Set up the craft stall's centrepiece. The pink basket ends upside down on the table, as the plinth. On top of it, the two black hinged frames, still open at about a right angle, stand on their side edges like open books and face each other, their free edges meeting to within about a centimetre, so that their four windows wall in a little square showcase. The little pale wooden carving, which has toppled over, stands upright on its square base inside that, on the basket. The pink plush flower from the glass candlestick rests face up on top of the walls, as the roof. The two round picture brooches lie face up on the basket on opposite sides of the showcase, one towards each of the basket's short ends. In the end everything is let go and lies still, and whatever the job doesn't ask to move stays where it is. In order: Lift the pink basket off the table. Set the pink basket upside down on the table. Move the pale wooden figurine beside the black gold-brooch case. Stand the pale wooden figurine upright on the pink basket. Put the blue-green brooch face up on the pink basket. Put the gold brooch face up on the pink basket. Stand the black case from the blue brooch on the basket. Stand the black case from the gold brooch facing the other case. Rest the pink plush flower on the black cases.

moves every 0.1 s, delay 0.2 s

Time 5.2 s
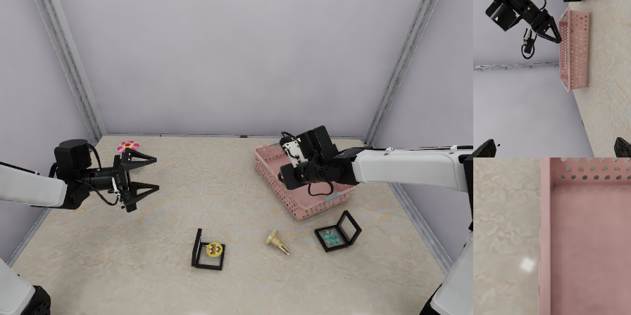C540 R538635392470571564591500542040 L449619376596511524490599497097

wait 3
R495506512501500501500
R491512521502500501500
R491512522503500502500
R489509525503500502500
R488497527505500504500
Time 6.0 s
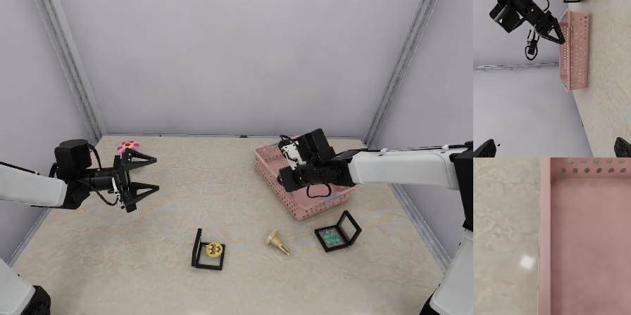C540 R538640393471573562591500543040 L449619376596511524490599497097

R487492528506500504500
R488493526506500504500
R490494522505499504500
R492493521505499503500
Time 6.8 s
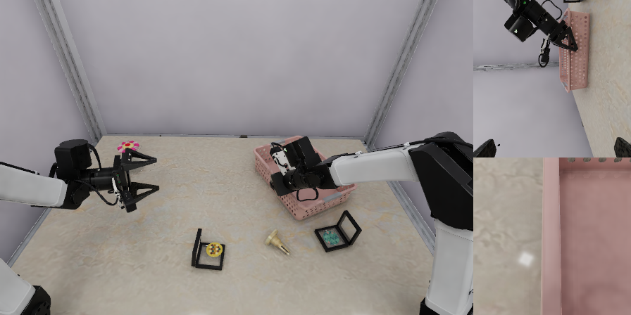C540 R534649398472574562590499543040 L449619376596511524490599497097

R495491519504500503500
R496489517504500503500
R497487516504500503500
R497487515504500503500
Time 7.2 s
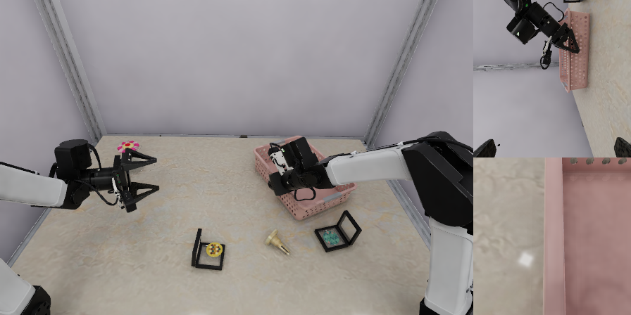C540 R533650400472574561590499543040 L449619376596511524490599497097

R497487515504500503500
R497487514504500503500
R498488512504500503500
R498492508503499502500
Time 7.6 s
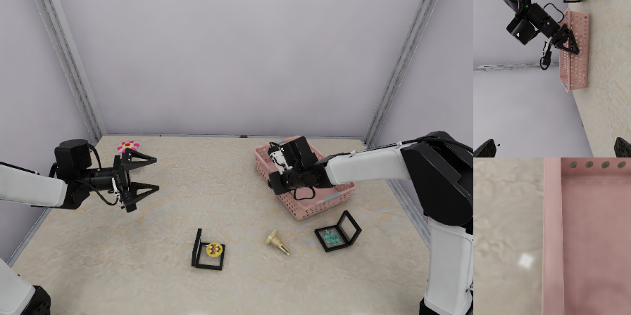C540 R533650401471573562590499543040 L449619376596511524490599497097

R498496503
R498499500
R499500499
hold
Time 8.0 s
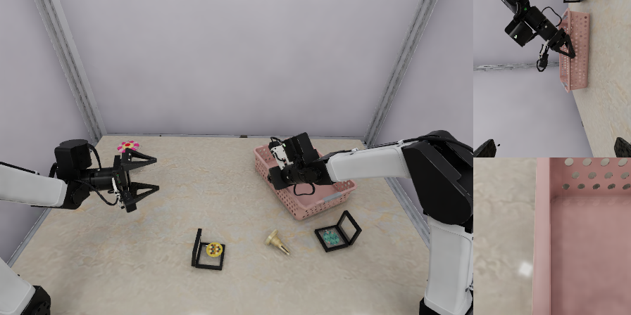C540 R533647404470570565591500542040 L449619376596511524490599497097

hold
hold
R500501499499500500460
R500501499499500500460
R500501499499500500477
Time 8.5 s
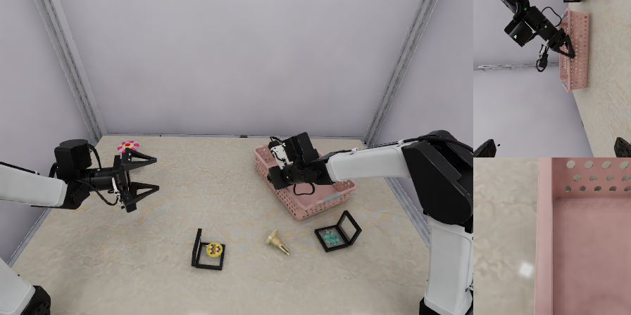C540 R532647404470570565590500543031 L449619376596511524490599497097

R501501499499501500491
R501501499499501500490
R501501499499501500490
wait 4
R503495496497500498490
R505489493495500497490
R501480491496496498490
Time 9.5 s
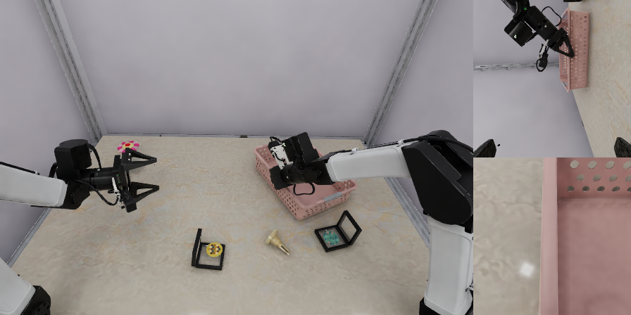C540 R532647404469570564590500543010 L449619376596511524490599497097

R497472489498492499490
R493469487501488501490
R489465486504484502490
R487464486506481503490
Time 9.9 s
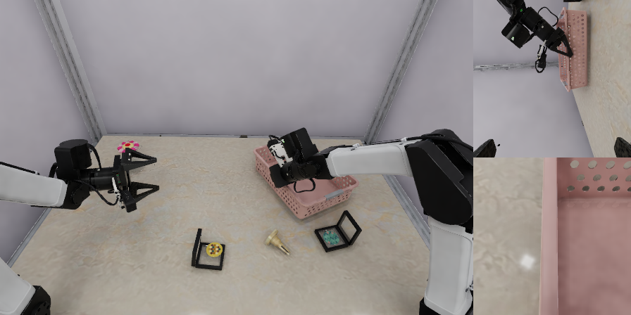C540 R532645403470574560589500545010 L449619376596511524490599497097

R486464486508479503490
R487466484508478503490
R488469482508478503490
R490473480507478502490
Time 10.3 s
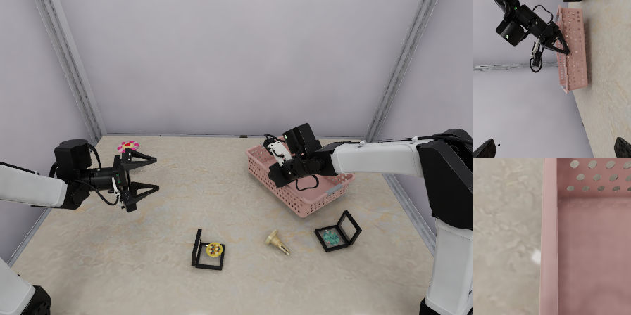C540 R528641399459573554582503558010 L449619376596511524490599497097

R491477479506478502490
R493480478506478502490
R493481477506478502490
R493480476506477502490
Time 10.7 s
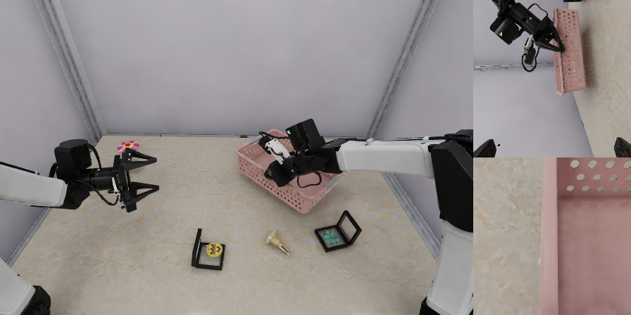C540 R524636394448571547570504571010 L449619376596511524490599497097

R492478476506477502490
R492477476506477503490
R491476477506477503490
R491474478507477504490
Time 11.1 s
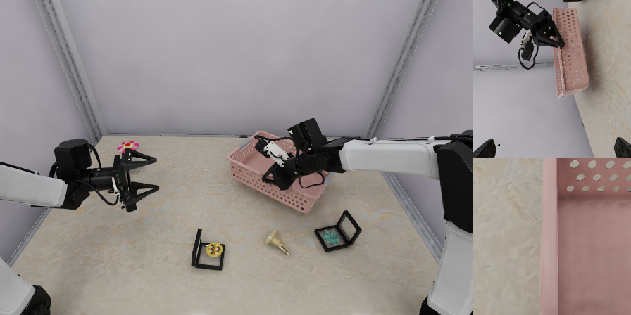C540 R522636389440571537556504583010 L449619376596511524490599497097

R489470479508476505490
R488466480509476506490
R486464481509476507490
R486465480509476507490
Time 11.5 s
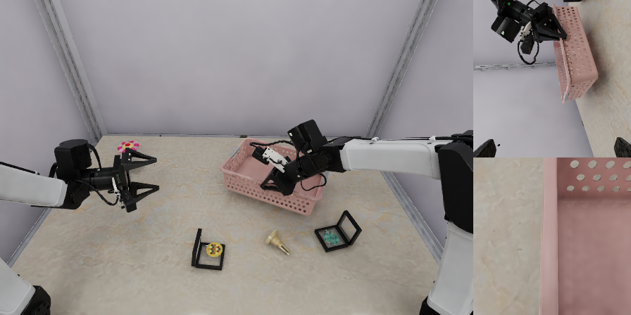C540 R520636382435572524540506591010 L449619376596511524490599497097

R486467478508476507490
R486469476507475507490
R486472476506475507490
R487474476506475506490
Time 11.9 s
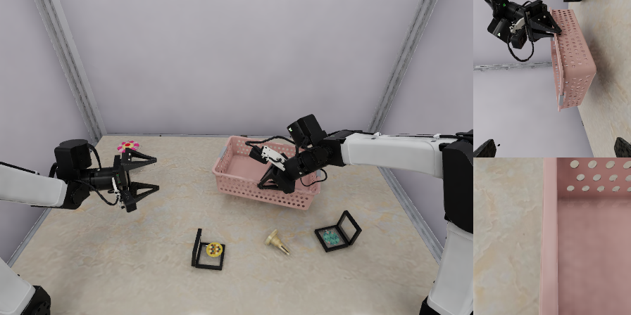C540 R517631378429569513523505597010 L449619376596511524490599497097

R486478475505475506490
R485483474504475505490
R485487474503475504490
R486490476502479504490
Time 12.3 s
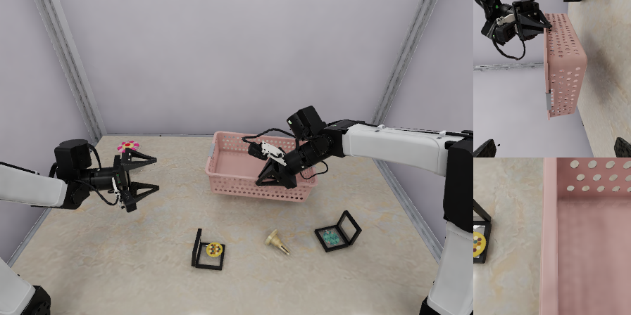C540 R514625375425567503506501600010 L449619376596511524490599497097

R488489477502481505490
R490489479502483505490
R490488480502484505490
R488488481502484505490
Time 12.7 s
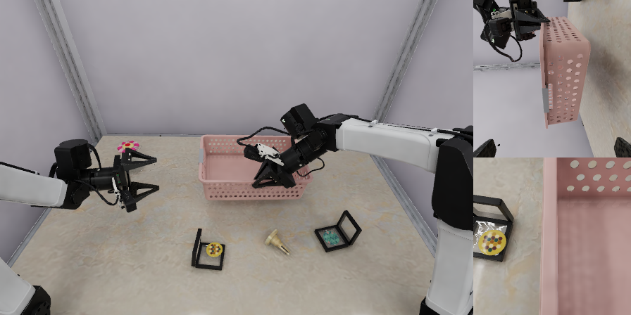C540 R512624371426567493491501600010 L449619376596511524490599497097

R488488484502486506490
R487488487502488506490
R489489489502491506490
R491489490502492505490
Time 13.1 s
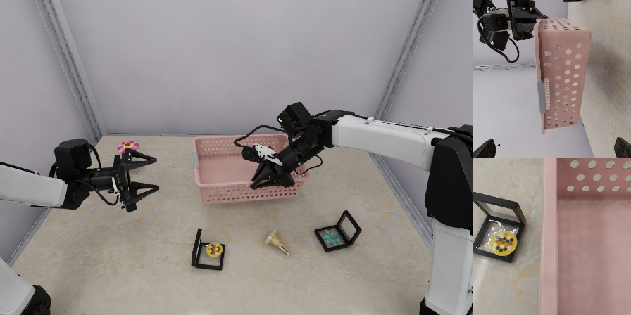C540 R510622369426566487482500598010 L449619376596511524490599497097

R492490490501493505490
R492490490501493505490
R492491490501494505490
R493492490501494505490
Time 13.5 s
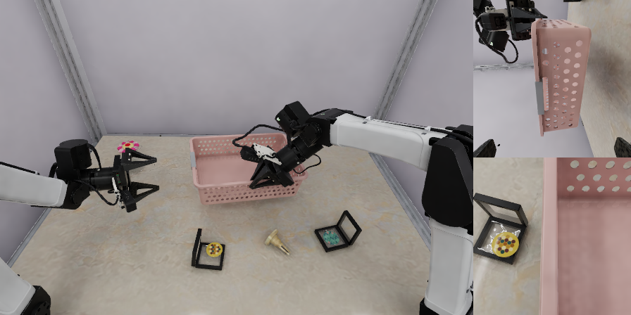C540 R509622369426566486481499598010 L449619376596511524490599497097

R493492491501494505490
R496493494501496504490
R498495498501498503490
R500496500
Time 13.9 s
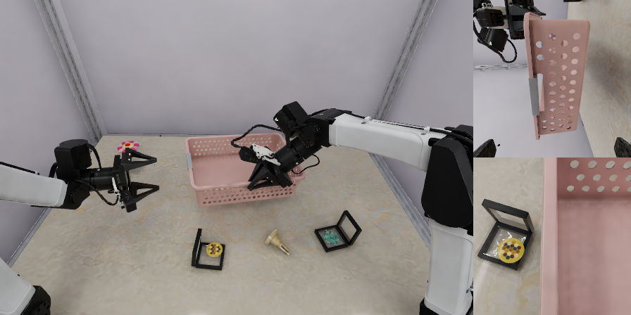C540 R508621366425564483476498597010 L449619376596511524490599497097

R500497501
R500498502
R501498502
R501498502
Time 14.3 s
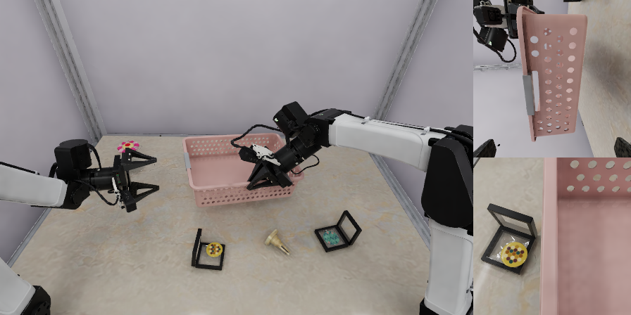C540 R507620366424563482475498597010 L449619376596511524490599497097

R500498502
R500498502
R501498501
hold
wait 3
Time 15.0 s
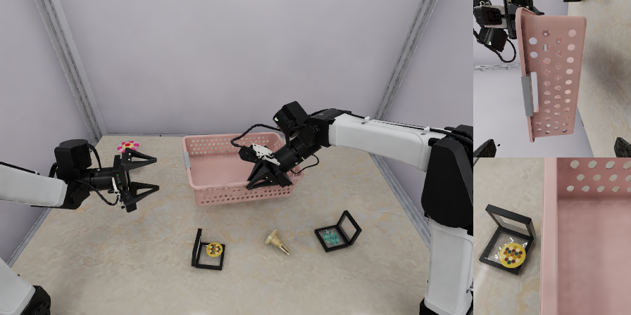C540 R507620366424563482475497597010 L449619376596511524489599497097

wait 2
L512499508501498500500
L525497517503496500500
R501502500 L526497518503496500500
R501504500 L535498517502498500500
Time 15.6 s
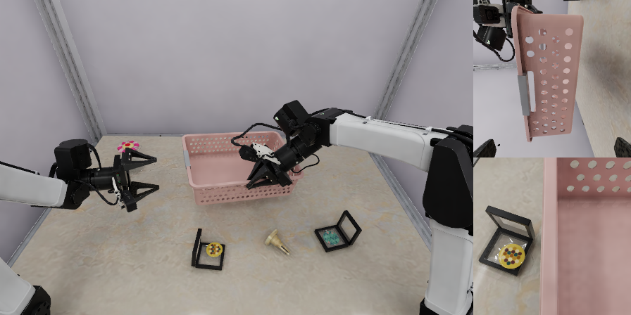C540 R507619366424562483475496597010 L449619377596511526489599498097

R501504500 L535498515
R501503501 L537499514501499500500
R500502501 L527499510
L522499509
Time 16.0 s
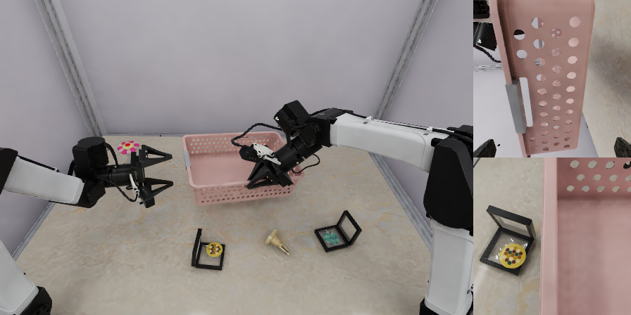C540 R507619366424562482475497597010 L459620381596511526488599500097

L518498508
L521499506500500499500
L521500504
L518499504
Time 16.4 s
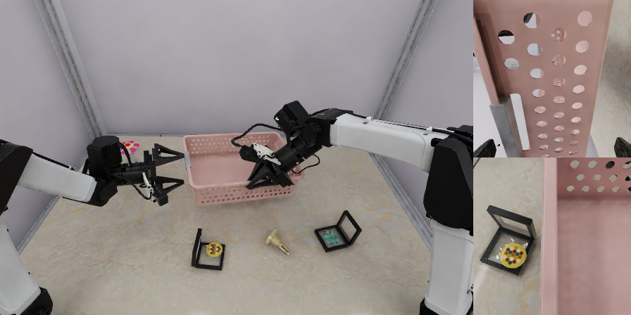C540 R507619366424562482475497597010 L466621383596512526488599500097

L515498504
L514497503
L512497503
L512497502500501499500
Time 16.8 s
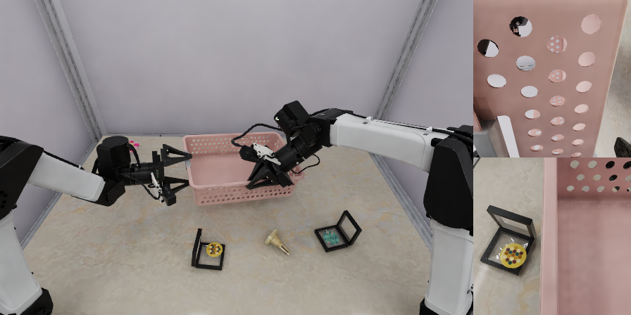C540 R507619366424562482475497597010 L470622384596512526487599500097

L513497501
L511497500
L509498500
L506498500
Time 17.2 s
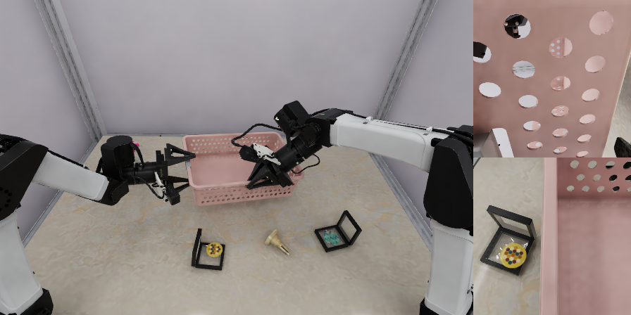C540 R507619366424563482475497597010 L472622385596512525488599500097

L505498501
L505497500
L505497500
L505497500
L504497500
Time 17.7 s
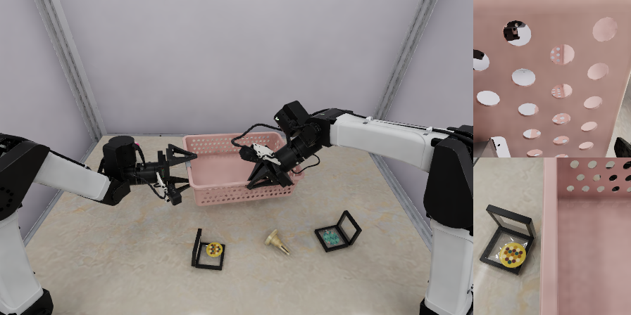C540 R507620366424563483475497597010 L473622385596512525488599500097

L502499500
hold
hold
hold
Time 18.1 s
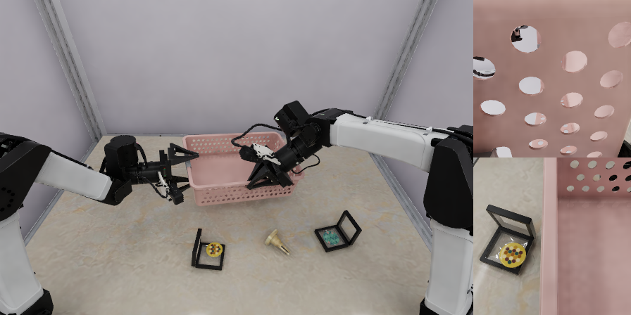C540 R507620366424563483475497597010 L474621385596511525488599500097

hold
L499501500500501500470
L499501500500501500470
L500500500500501500480
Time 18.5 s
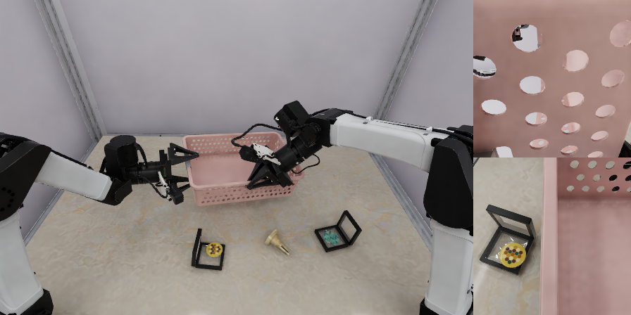C540 R507620366424563483475497597010 L474621385596511525488599500092

L499500499500501500489
L499500499500501500489
L499500499500501500489
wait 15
R500500500499500500534
R500500500499500500534
R500500500499500500530
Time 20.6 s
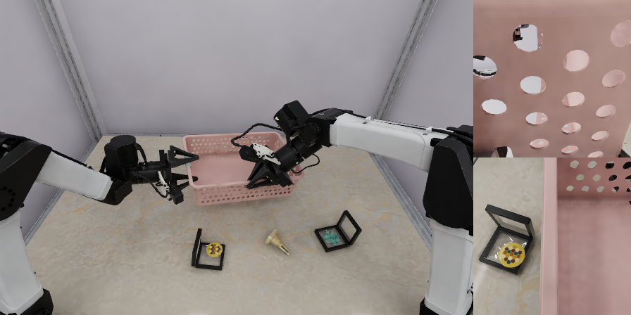C540 R507620366424563483475497597011 L474621385596511525489599499078

R502504498 L500498504502497500490
R503506497 L499497506503496500490
R503506497 L499497506503496500490
R502506497 L498497506502496500490
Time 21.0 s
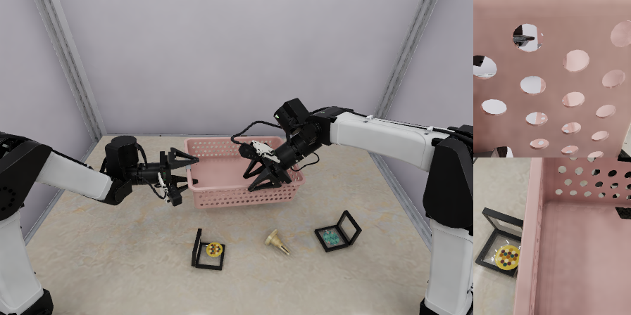C540 R507618367423562484475495597043 L475622383597512521488599498078

R505496491495500497500 L499497506502496500490
R509486485493500495500 L499497505502497500490
R510475476495501496500 L499497503
R509464470499502499500 L500497502
R507469472 L500497500
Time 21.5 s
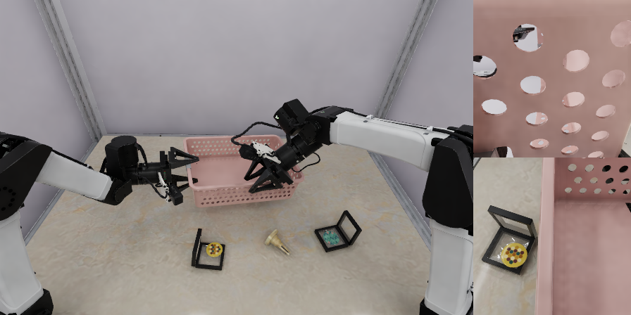C540 R508618366425563482475499597043 L474622384596512524488599498078

R508469468502500502500 L500497500480498493490
R509475470503499501500 L500498499458496488490
R509488477 L500498499438494483490
R506493484 L500500499426493480490
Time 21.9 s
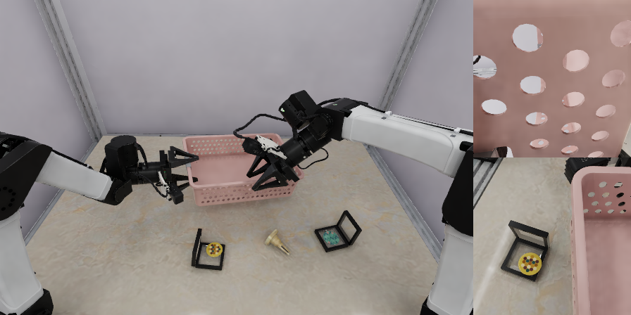C540 R509610359424562482475498597043 L474622385596511525490599493078

R504495489 L500500499420493479490
R504497491 L500501499417493478490
R504497491 L500501499416492478490
R504497491 L500501499416492478490
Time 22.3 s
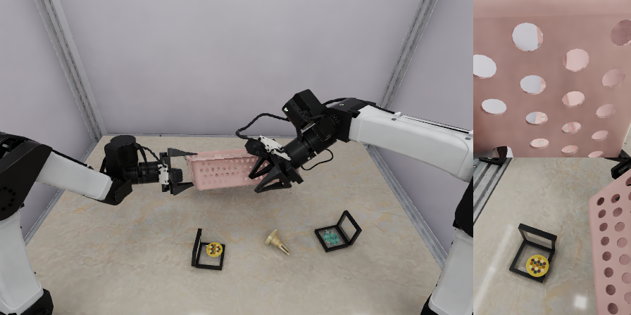C540 R509608356423562482474497597043 L474622385596511525508577437078

R504497493 L501501499415492477490
R504496496 L500501499415492477490
R503498499 L500501499415492477490
R502502501 L500501499415492477490
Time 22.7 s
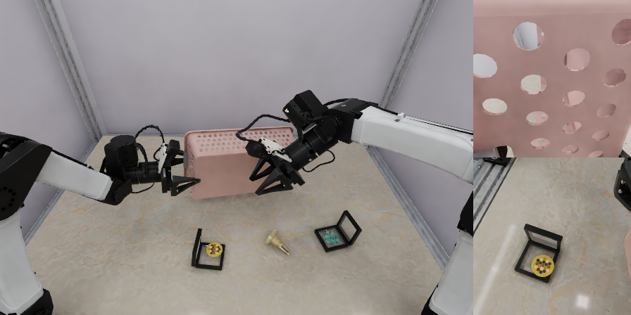C540 R510607354424562481474497597043 L474622385596510525524511403078

R500504501 L500501499416492478490
R500503501 L500501499416492478490
R499502501 L500501499416492478490
L500501499415492478490
